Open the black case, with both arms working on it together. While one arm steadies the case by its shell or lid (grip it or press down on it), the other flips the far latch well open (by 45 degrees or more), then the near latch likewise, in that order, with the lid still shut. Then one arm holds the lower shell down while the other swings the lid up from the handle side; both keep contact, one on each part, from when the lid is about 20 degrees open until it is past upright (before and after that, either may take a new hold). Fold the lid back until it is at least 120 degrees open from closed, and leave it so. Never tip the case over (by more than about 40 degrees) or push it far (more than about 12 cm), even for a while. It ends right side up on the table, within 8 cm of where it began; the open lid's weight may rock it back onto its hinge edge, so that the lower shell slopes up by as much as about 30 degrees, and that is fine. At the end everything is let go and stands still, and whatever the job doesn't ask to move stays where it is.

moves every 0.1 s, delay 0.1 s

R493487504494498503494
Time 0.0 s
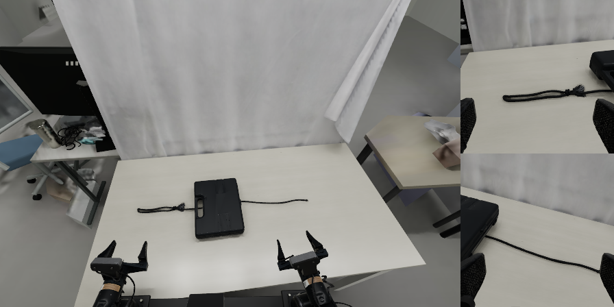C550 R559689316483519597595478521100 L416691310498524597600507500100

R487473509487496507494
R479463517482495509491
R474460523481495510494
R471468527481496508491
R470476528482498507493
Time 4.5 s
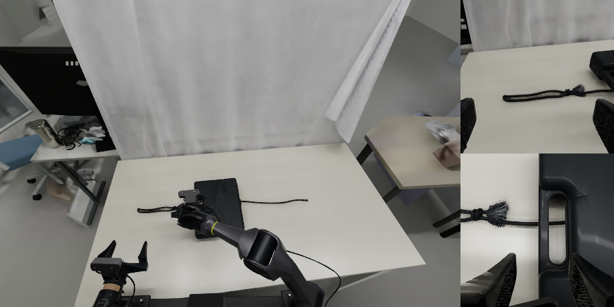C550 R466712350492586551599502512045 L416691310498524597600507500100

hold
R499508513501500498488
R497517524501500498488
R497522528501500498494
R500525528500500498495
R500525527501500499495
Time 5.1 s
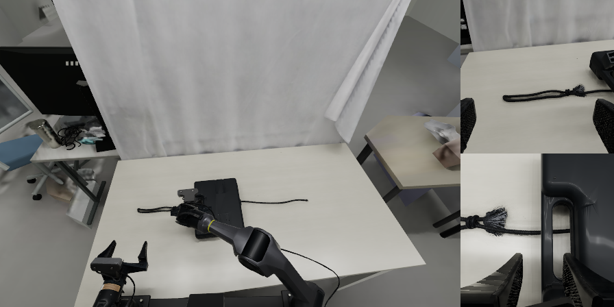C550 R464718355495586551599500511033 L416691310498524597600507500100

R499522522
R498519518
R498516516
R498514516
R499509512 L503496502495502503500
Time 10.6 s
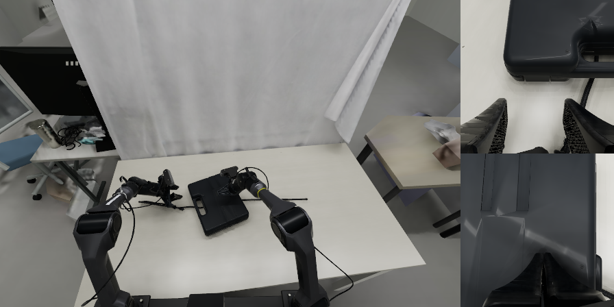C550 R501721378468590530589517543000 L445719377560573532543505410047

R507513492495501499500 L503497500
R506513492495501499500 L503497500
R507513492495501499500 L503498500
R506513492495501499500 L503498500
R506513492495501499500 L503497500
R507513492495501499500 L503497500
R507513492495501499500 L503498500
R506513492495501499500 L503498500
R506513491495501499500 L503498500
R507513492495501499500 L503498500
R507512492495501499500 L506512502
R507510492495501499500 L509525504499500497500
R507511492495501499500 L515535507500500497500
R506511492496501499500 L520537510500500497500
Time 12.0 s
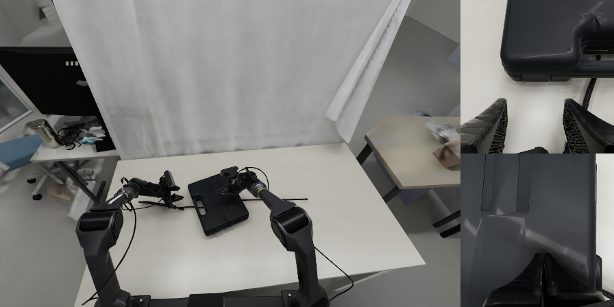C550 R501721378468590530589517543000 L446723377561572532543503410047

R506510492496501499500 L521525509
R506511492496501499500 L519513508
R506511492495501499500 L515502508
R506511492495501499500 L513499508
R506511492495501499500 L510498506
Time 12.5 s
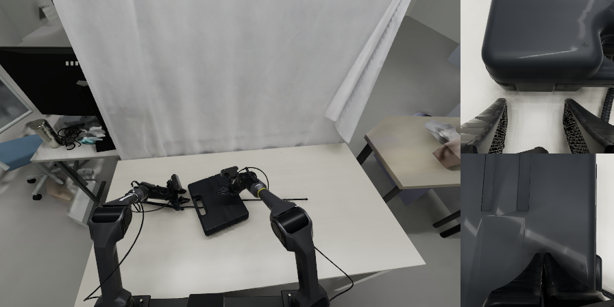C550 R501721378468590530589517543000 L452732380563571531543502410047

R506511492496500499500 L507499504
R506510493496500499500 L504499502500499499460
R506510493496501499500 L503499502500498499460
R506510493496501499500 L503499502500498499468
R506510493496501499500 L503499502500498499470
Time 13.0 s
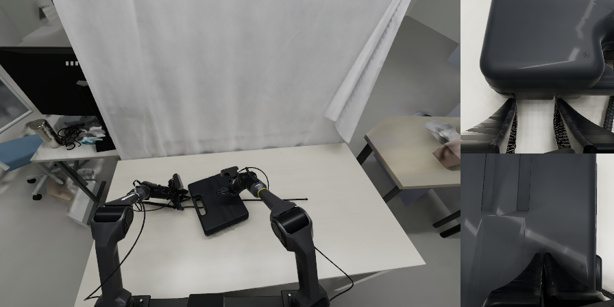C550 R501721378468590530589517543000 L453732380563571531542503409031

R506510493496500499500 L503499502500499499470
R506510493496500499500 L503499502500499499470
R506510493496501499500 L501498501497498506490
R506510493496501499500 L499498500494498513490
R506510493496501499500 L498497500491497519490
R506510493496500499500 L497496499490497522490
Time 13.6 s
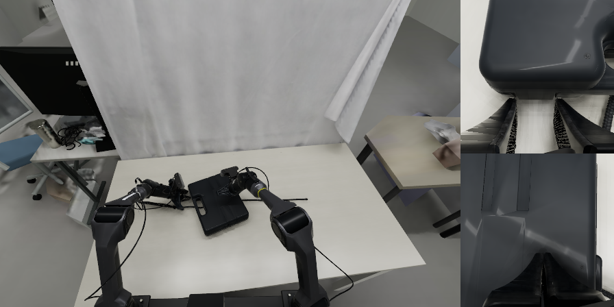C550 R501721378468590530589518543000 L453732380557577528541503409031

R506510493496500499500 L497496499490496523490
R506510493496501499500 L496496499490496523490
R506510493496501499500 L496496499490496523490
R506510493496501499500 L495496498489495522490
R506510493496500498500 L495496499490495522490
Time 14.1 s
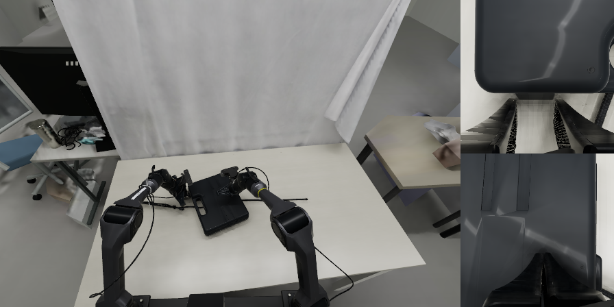C550 R501721378468590530589518543000 L451731380530594516539503408031

R505510493496500498500 L495495498490495523490
R505509494497500499500 L496496499493494516490
R505509494496500499500 L496497499496494508490
R505509494496500499500 L498499499498495502514
R505509494497500499500 L499499500499495500513
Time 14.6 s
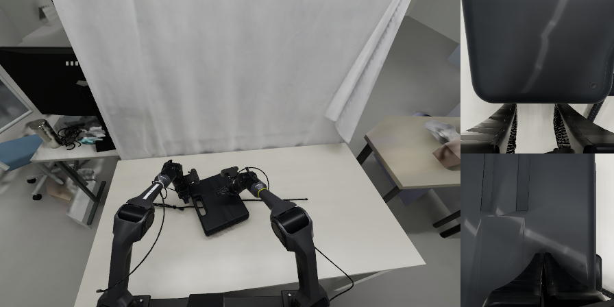C550 R501721378468590530589518543000 L451731379508600506539502408031

R505509494497500499500 L500498502500496500512
R505509494497500498500 L500499501
R505509495497500498500
R505509495497500499500
R505509495497500499500 L500500500503499493500
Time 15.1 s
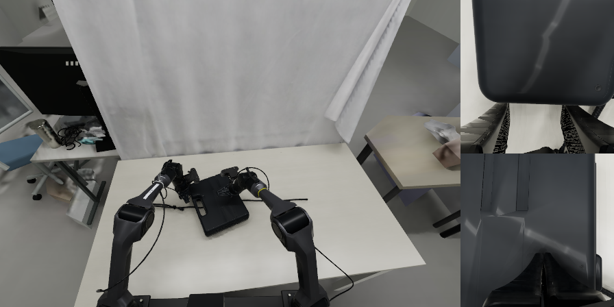C550 R501721378468590530589518542000 L451731379508599506542502409043

R505509495497500499500 L501501501506499486500
R505509495497500498500 L502502502509500480500
R505509495497500498500 L504499505512500477500
R505509495497500499500 L505497506513501477500
R505509495497500499500 L505496506513501477500
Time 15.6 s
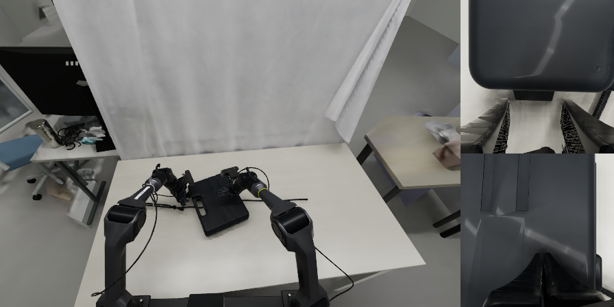C550 R501721378468590530589518542000 L451733378528595512543499410043

R505509495497500499500 L505496506513500477500
R505509495497500498500 L504496505513500477500
R505509495497500498500 L504496505513500477500
R505509495497500499500 L504496505513500478500
R505509495497500499500 L502496505510499485500
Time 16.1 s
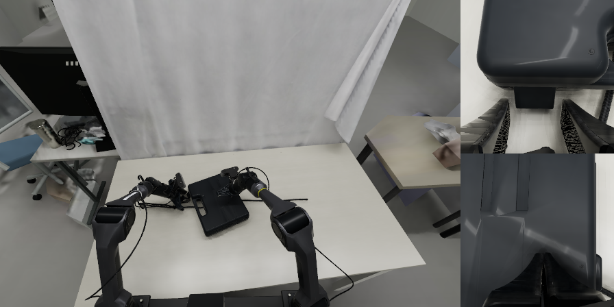C550 R501721378468590530589518542000 L452733379556578527543501410043

R505509495497500499500 L502499501505500492500
R505509495497500498500 L502500498501500496460
R505509495497500498500 L502500498500500498460
R505509495497500499500 L501500499500500499470
R504509495497500499500 L501500499499500499470
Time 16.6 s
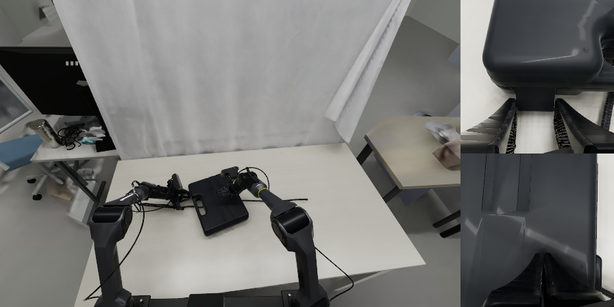C550 R501721378468590530589518542000 L452732380563571532543503410031

R504509495497500499500 L501500499499500499470
R505509495497500498500 L500500498496499506490
R504509495497500498500 L498499498494499513490
R504509495497500499500 L496497499492498518490
R504509495497500499500 L495497498491498520490
R504509495497500499500 L495497498490498521490
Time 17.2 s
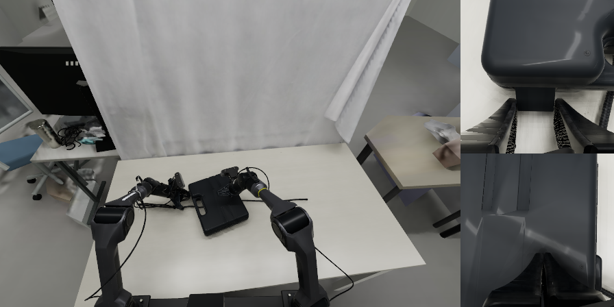C550 R501721378468590530589518542000 L452732380553580527542503409031

R505509495497500498500 L495496498490497522490
R505509495497500498500 L494496497490497522490
R504509495497500499500 L494496497490496521490
R504509495497500499500 L495496498490496521490
R504509495497500499500 L495496498490496521490
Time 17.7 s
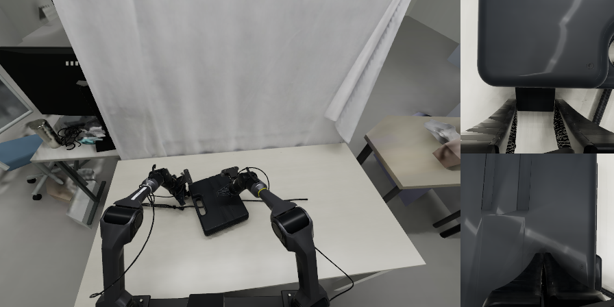C550 R501721378468590530589518542000 L451731380528595515540503408031

R504509495497500499500 L495497498493496514490
R504509495497500498500 L496498498496496508490
R505509495497500498500 L498499498498496503514
R504509495497500499500 L498499499498496501513
R504509495497500499500 L499500499499497500511
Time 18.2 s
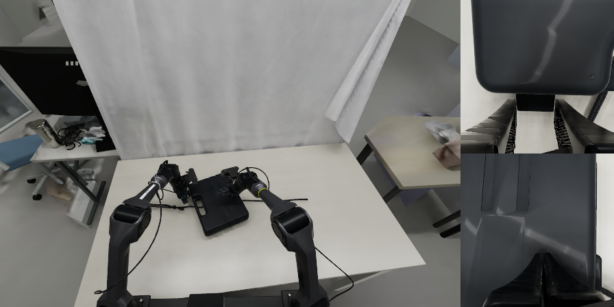C550 R501721378468590530589518542000 L450730379513599509541503409037

R504509495497500499500
R505509495497500498500
R504509495497500498500
R504509495497500499500 L496496498502500495500
R504509495497500499500 L492491497504500490500
R504509495497500498500 L491487497506500487500
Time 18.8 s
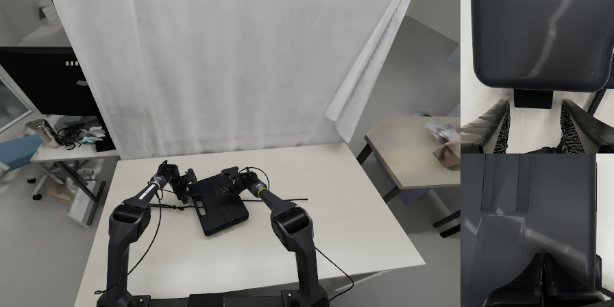C550 R501721378468590530589518542000 L449730378515599508543501410043

R504509495497500499500 L493484500508500487500
R504509495497500499500 L497484501508500488500
R504509495497500498500 L498486501507501490500
R504509495497500498500 L499487501506501491500
R504509495497500499500 L499488501506501491500
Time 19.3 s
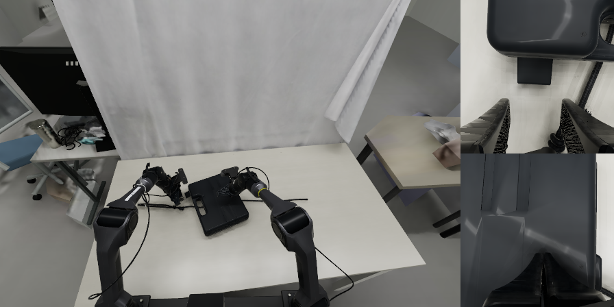C550 R501721378468590530589518542000 L445726376529595514543500410043

R504509495497500499500 L499488500506500491500
R504509495497500498500 L499490501505500493500
R504509495497500499500 L500492502504500496500
R504509495497500499500 L501494502503500498500
R504509495497500498500 L501495502
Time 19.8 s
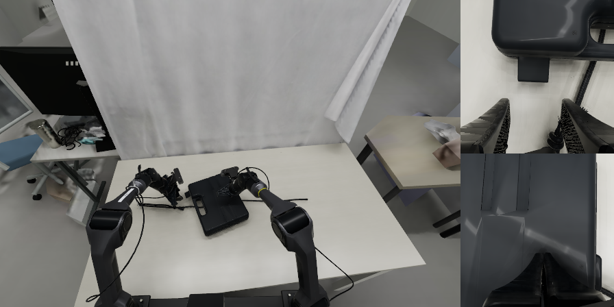C550 R501721378468590530589518542000 L444724376537591518543500410043

R504509495497500498500 L502495502
R504509495497500499500 L502495502
R504509495497500499500 L502495502
R504509495497500498500 L502495502
R504509495497500499500 L502495502
R504509495497500499500 L502495502
R504509495497500498500 L501496501
R504509495497500498500 L501498501
R504509495497500499500
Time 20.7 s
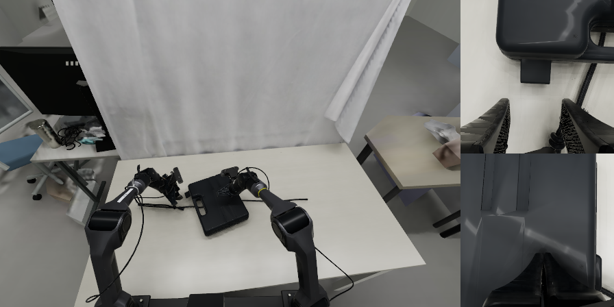C550 R501721378468590530589518542000 L445723376538590520543502410043

R504509495497500499500
R504509495497500499500
R504509495497500499500 L505498486500500499500
R504509495497500498500 L509496472501501498500
R504509495497500498500 L511495466501501497500
R504509495497500499500 L515494464501502497500
R504509495497500499500 L517494463502501497500
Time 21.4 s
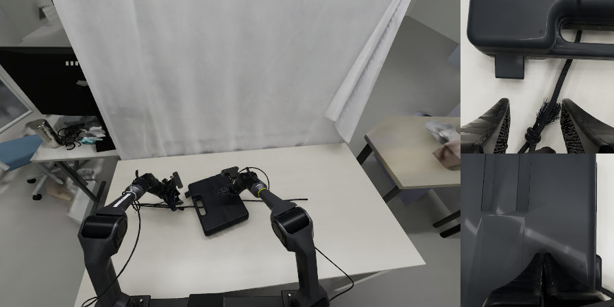C550 R501721378468590530589518542000 L447721368540590520543501410043

R504509495497500499500 L516495466502501497500
R504509495497500498500 L517497465502501496500
R504509495497500498500 L518498464501501496500
R504509495497500499500 L517499466501501497500
R504509495497500499500 L519499465501501497500
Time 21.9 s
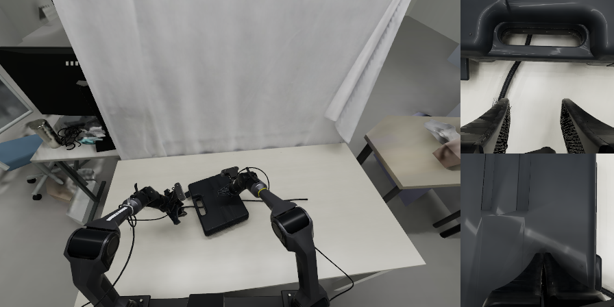C550 R501721378468590530589518542000 L454719353544587522543501410043

R504509495497500498500 L519500466501501497500
R504509495497500499500 L518501468501501497500
R504509495497500499500 L513501479
R504509495497500498500 L511501483501501498500
R504509495497500498500 L510501485
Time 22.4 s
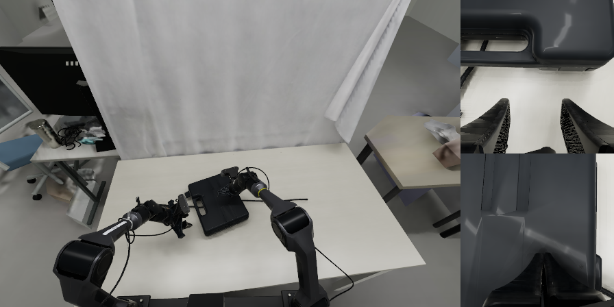C550 R501721378468590530589518542000 L461719342547585523542501409043

R504509495497500499500 L511501484501501498500
R504509495497500499500 L510501486
R504509495497500498500 L508501488
R504509495497500499500 L507502490
R504509495497500499500 L506502490
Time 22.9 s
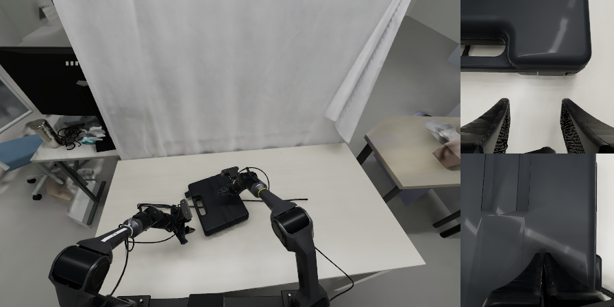C550 R501721378468590530589518542000 L464719336549584524542501409043

R504509495497500499500 L506502491500501499500
R504509495497500498500 L506501491
R504509495497500498500 L505501492
R504509495497500499500 L504501495
R504509495497500499500 L502501497
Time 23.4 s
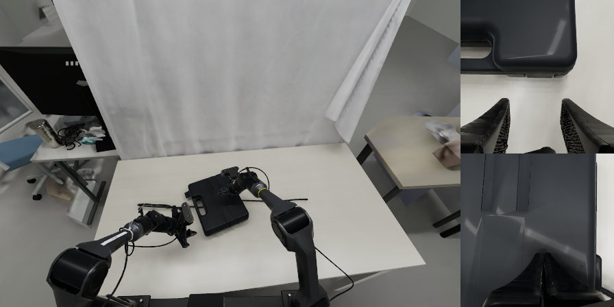C550 R501721378468590530589518542000 L466719334550583524541501409043

R504509495497500499500 L501501498
R504509495497500499500 L501501498
R504509495497500498500 L501501498
R504509495497500498500 L501501498
R504509495497500499500 L501501498
R504509495497500499500 L501501498
R504509495497500498500 L501501498
R504509495497500498500 L501501498
R504509495497500499500
R504509495497500499500
R504509495497500498500
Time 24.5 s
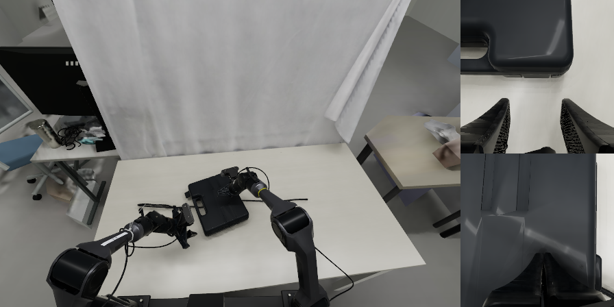C550 R501721378468590530589518542000 L466719333550583524541501409043

R504509495497500499500
R504509495497500499500 L503513501
R504509495497500498500 L505526502
R504509495497500498500 L512534505
R504509495497500499500 L517535507499500499500
R504509495497500499500 L516523507
R504509495497500499500 L514512507
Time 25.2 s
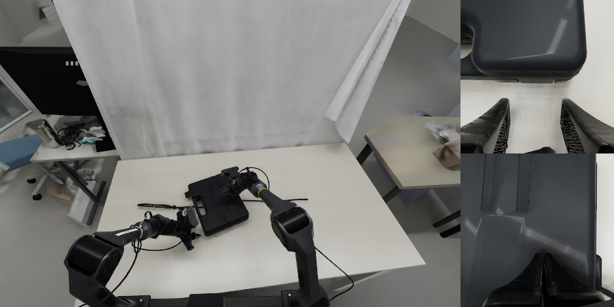C550 R501721378468590530589518542000 L470729334550583524541501409043

R504509495497500499500 L512503508
R504509495497500498500 L511501507
R504509495497500498500 L507501506
R504509495497500499500 L504501504
R504509495497500499500 L504499504500499499460
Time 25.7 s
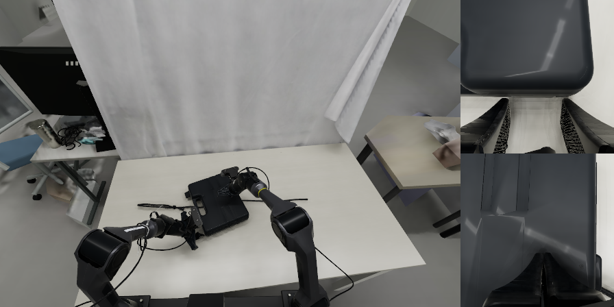C550 R501721378468590530589518542000 L473731335550583524540502409043

R504509495497500498500 L504499504500499499460
R504509495497500498500 L504499503499500499470
R504509495497500499500 L504499503500500499470
R504509495497500499500 L504499503499500499470
R504509495497500498500 L503499502497500506490
R504509495497500499500 L501498502494499512490
R504509495497500499500 L500497502492499517490
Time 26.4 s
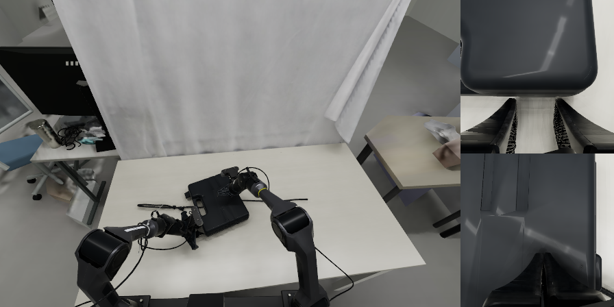C550 R502721378468590530589518542000 L473731336547585522541502409031

R504509495497500498500 L499497501491499519490
R504509495497500498500 L498497500491499520490
R503509494497500499500 L497497501491499521490
R503509494497500499500 L497497501491499522490
R503509495497500498500 L497497501492499522490
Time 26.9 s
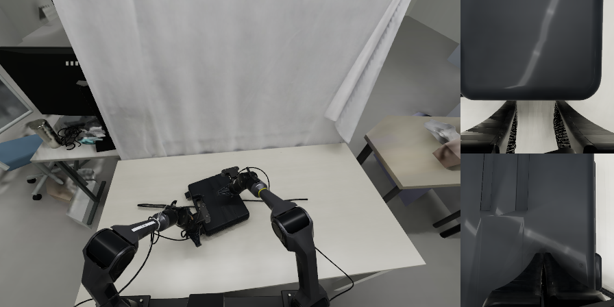C550 R502721378468590530589518542000 L472731335524597511540500408031

R503509494497500499500 L496497500492499522490
R503509494497500499500 L496497500492499521490
R503509495497499498500 L496498501495499515490
R503509495497500498500 L497499502497498509490
R503509495497500499500 L498500502499498504514
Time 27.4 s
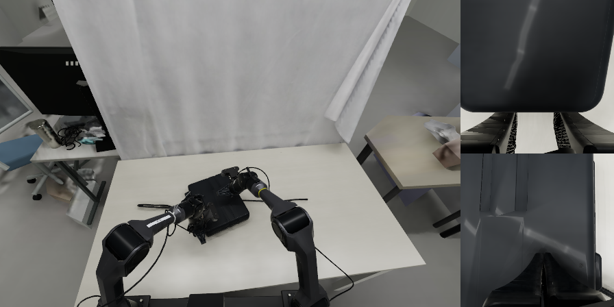C550 R502721378468590530589518542000 L471730334499600500539500408031

R503509495497500499500 L498500503500499502513
R503509495497499498500 L499500503500499502512
R503509495497500499500 L499500503
R503509495497500499500 L498500503
R503509495497500499500 L498501502
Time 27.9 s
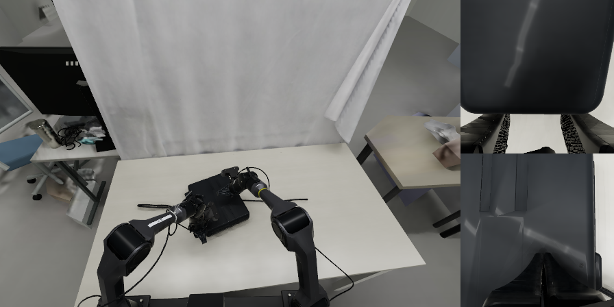C550 R502721378468590530589518542000 L472730335499600499540500408043

R503509495497500499500 L498502502503499495500
R503509495497500499500 L499503503505499488500
R503509495497500498500 L499504504508499483500
R503509495497500498500 L501502506509499480500
R503508495 L502501507510499479500
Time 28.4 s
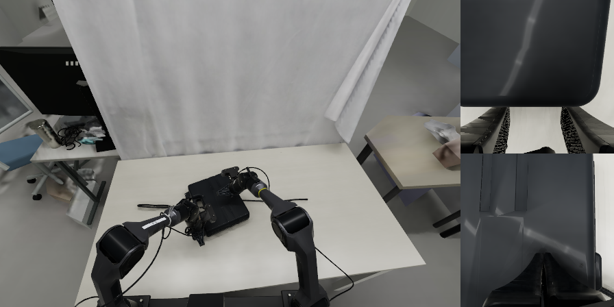C550 R502721378468590530589518542000 L471731333510599503540499408043

R503508495 L503500507510500479500
R503508495 L503500507511500479500
R503508495 L502500507511500480500
R501505497 L501500507511499480500
R499500499 L501499507510499480500
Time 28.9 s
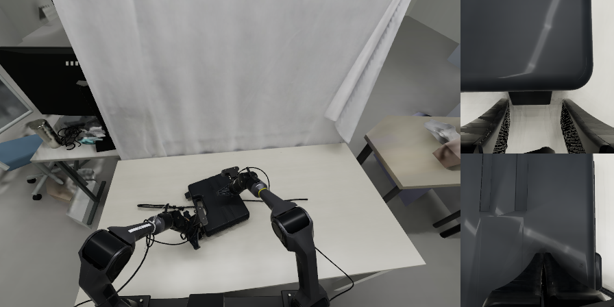C550 R502721378468590529589518542000 L473732334538591515540499408043

R498496501 L500498507508499486500
R496493504 L500498507505499493500
R496494505 L500498504502499497460
R496495506 L499500501500500499460
R496495505 L499499502500499499470
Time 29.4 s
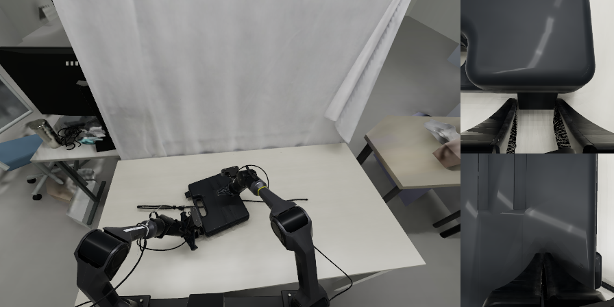C550 R502721377470592525590518540000 L473731335550583523540501409031

R495495506503499501500 L500499502500499499470
R496495506503499501500 L500499502500499499470
R496495506503499501500 L498498502497499507490
R496495505 L497497501493499515490
R496495505 L496497502491498521490
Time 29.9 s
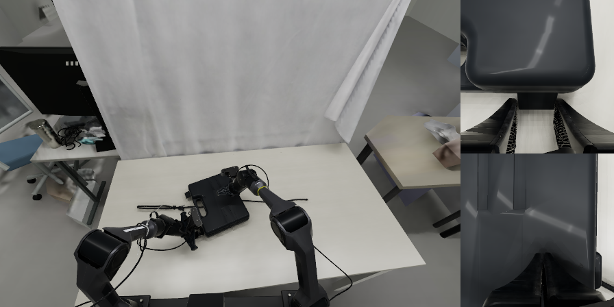C550 R502721377470592525590518540000 L472731335548585522540501409031

R496495506 L495497501490499524490
R496495505 L495496501490499525490
R496495505 L494497501491499525490
R496495506 L494497501491499525490
R496495506 L494497501491499525490
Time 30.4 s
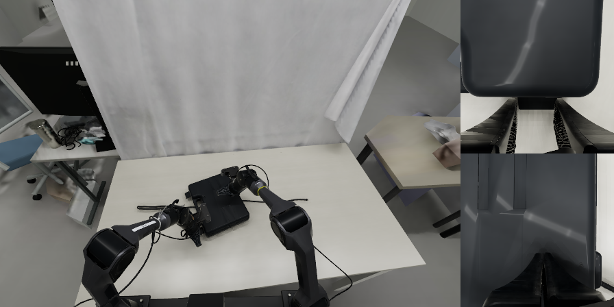C550 R502721377470592525590518540000 L472730334520598509541500409031

R496495505 L494496501491499526490
R496495506 L494497501491500526490
R496495506 L494498502494500518490
R496495505 L495499502497500510490
R496495505 L495500502499499505514
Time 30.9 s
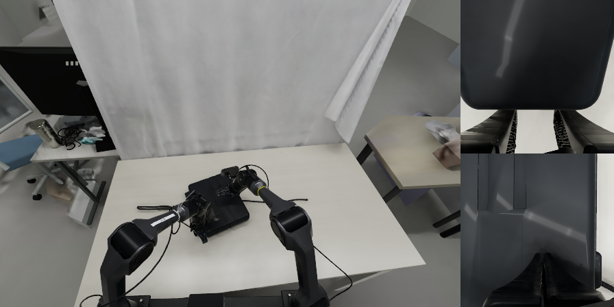C550 R502721377470592525590518540000 L471729334493600496541499409031

R496495506 L497500503500500503513
R496495505 L497500503500500503511
R496495505 L497501503
R496495506 L497501503
R496495505 L497501502
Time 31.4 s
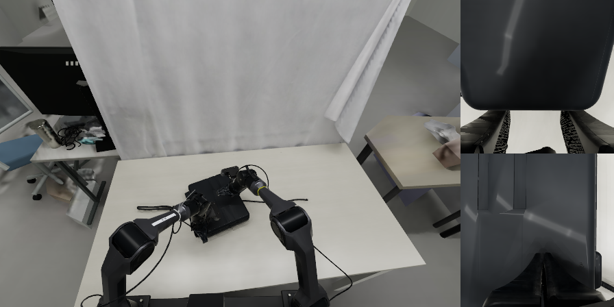C550 R502721377470592525590518540000 L471729334492600496541499409043

R496495505 L493497501503500496500
R496495506 L490492500506500490500
R496495505 L488489500507500486500
R496495505 L491488502508499484500
R496495505 L493490503507499486500
R496495505 L495491502506500488500
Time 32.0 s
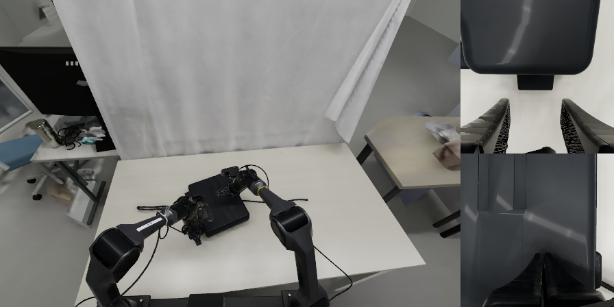C550 R502721377470592525590518540000 L468726332505600502540500408043

R496495505 L495492502505500490500
R496495505 L495492502505500490500
R496495505 L494492502505499490500
R496495505 L495494503504499492500
R496495505 L497496503503499496500
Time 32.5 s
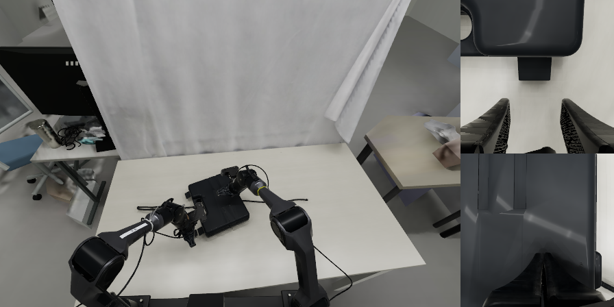C550 R502721377470592525590518540000 L466723331519598508540500408043

R497496504 L499497504
R497496504 L499498503
R497496504 L498499503
R497496503 L498499503
R497495503 L498499503
R498495504 L498499503
R498496504 L498499503
R498496504 L498499503
R497495503 L499500502
R497495503
R497496503
R497496503
R498496504
R498496504
R498495504
R497495503
R497496503
R497496503
R497495503
R498495503
R498496504
R498495504
R497495503
R497496503
R497496503
R498496504
R498495504
R498495503
R497496503
R497496503
R497495503
R497495504
R498496504
R498495504
R498495503
R497496503
R497496503
R497495503
R498495503
R498496504
R498496504
R497495503
R497495503
R497496503
R498496503
R498495504
R498496504
R497495503
R497495503
R497496503
R498496504
R498495504
R498489503 L490499511502502495515
